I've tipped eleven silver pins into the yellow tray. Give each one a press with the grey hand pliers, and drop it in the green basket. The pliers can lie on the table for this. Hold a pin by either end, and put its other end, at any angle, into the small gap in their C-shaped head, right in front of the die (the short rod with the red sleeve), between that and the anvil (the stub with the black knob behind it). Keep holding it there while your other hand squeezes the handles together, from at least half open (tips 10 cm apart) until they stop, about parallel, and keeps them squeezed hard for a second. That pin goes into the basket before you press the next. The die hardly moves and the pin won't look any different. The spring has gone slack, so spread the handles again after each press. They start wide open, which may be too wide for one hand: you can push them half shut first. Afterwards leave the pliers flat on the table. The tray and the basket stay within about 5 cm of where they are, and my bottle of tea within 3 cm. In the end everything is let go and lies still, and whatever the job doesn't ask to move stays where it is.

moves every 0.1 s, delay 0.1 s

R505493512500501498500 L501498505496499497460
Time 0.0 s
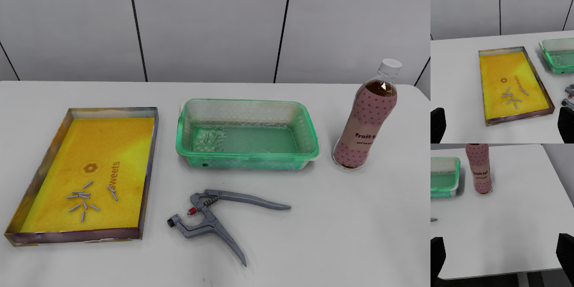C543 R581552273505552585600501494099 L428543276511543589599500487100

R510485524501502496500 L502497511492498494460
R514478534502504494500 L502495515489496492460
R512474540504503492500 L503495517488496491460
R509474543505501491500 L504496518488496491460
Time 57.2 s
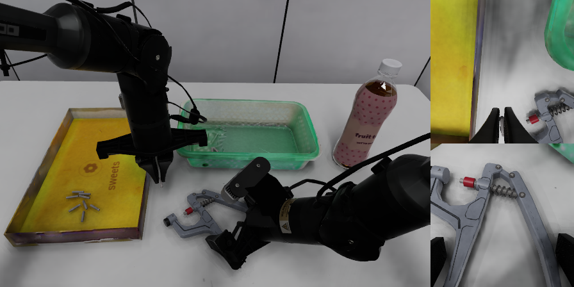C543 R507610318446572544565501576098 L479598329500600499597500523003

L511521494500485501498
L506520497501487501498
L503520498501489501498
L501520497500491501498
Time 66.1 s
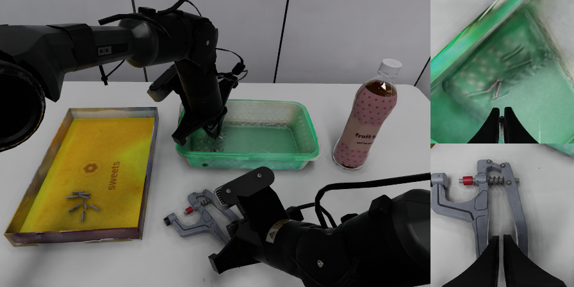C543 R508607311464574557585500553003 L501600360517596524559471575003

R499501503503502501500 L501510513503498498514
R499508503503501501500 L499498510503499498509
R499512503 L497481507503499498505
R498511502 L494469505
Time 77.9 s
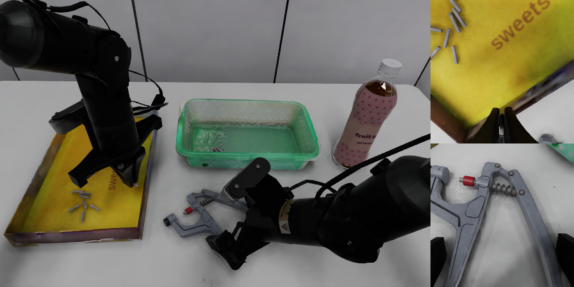C543 R507610318447572545565500576098 L468597329500600498561501579003

L531504503500517500498
L531506502500518500498
L525506502500515501498
L519513499500515501498
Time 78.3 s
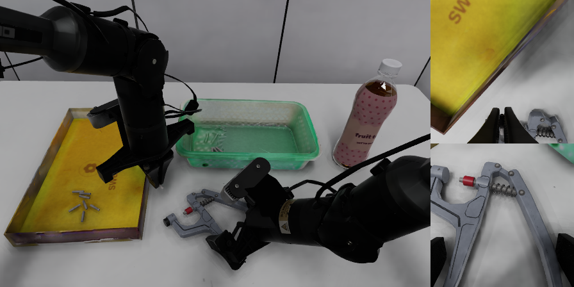C543 R507610318447572545565500576098 L478598328500600498575501566003

L513518498500515501498
L510519498501515500498
L508518499501513500498
L506517500502511499498
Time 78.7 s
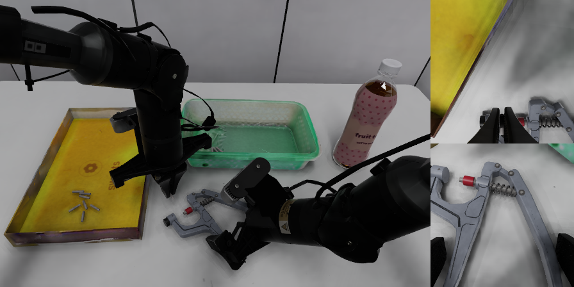C543 R507610318447572545565500576098 L481603326499600496585503553003

L504516500502509500498
L504515501501507500498
L503511502501505500498
L503510501501503499498
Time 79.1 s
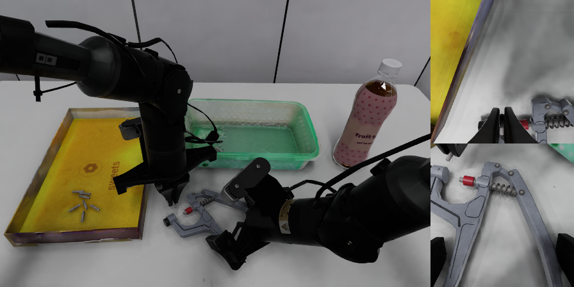C543 R507610318447572545565500576098 L482606325498600496589503546003

L504510501
L505511500
L505510500
L503508501
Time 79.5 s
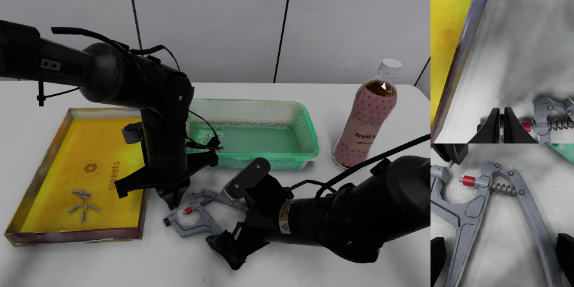C543 R507610318447572545565500576098 L483608324499600497590503544003

L503506502
L502505503
L502505503
L502505503
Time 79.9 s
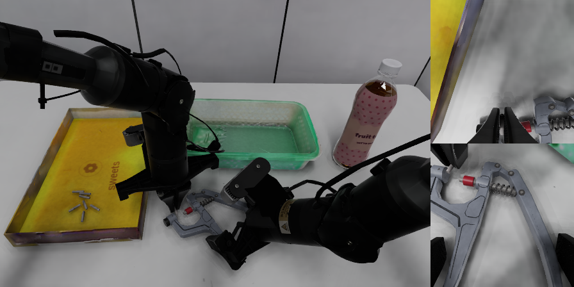C543 R507610318447572545565500576098 L483608324499600497590502544003

L502504503
L501503502
hold
hold
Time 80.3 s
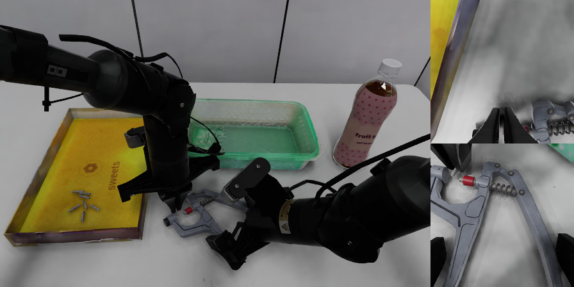C543 R507610318447572545565500576098 L483610324499600497590502544003

hold
hold
R499500500500501500500 L501499501
R498500499500502500500 L502500501
R498500497500504500489 L502499501
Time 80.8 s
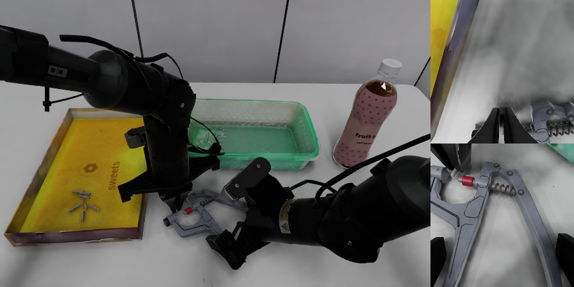C543 R508610318448572546567501575098 L483610324499600497590502544003

R497500495500505500489 L502499501
R496500494500506500485 L502499501
R496500494500507500490
R496500495501507500486
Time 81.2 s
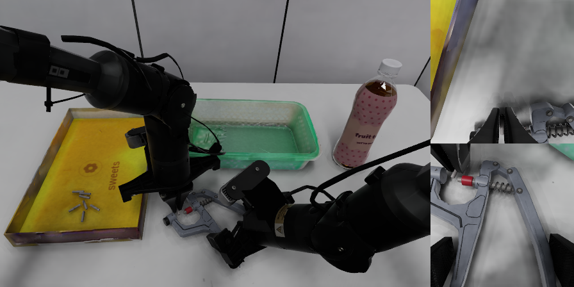C543 R507611317451572549572501570079 L484610324499600497589502545003

R496499495501507500490
R496499495501507500487
R496499496501507500491
R497499498501504500488
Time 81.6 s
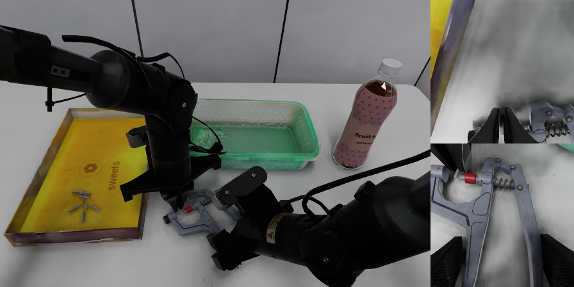C543 R506611314456573553577501563063 L484610325500600498590501545003

R498498500502502500492
R498498501
R498498502
R498498502
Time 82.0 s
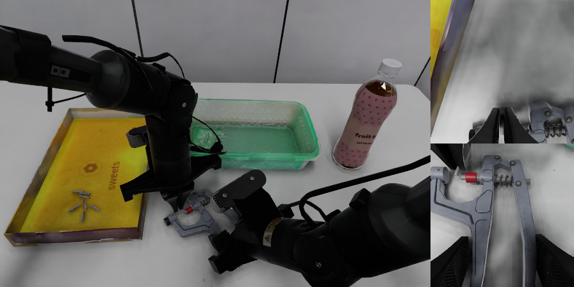C543 R506611314458573553579500562055 L484610325500600498590501545003

R497497502
R498498502501500501460
R498499501501500501460
R498499501501500501460
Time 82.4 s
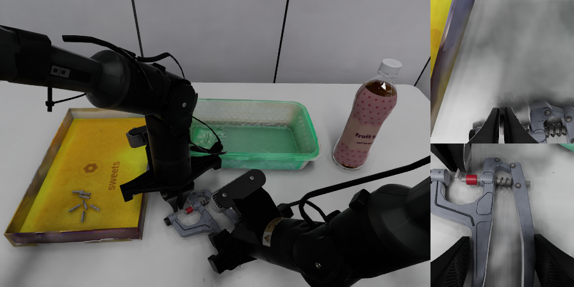C543 R506611314457573554579500562054 L484610325499600498590501545003

R499499501501500501460
R499499501500500500460
hold
hold
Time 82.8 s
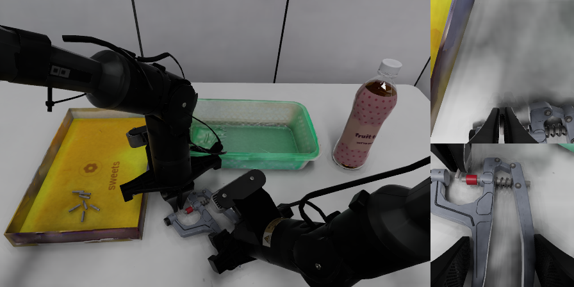C543 R506611314457572554578500562054 L484610325500600498590501545003

hold
hold
hold
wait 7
R500499501501500500515
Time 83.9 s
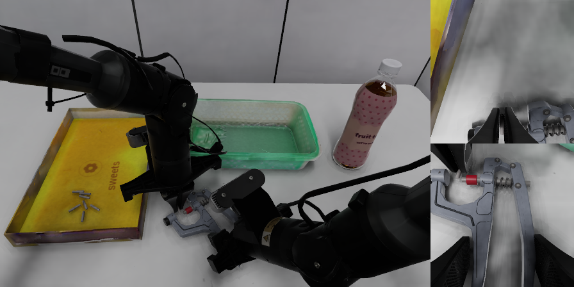C543 R505611314457573554578500562054 L484610325500600498590501545003

R500499501501500500515
R500499500500500501513
hold
hold
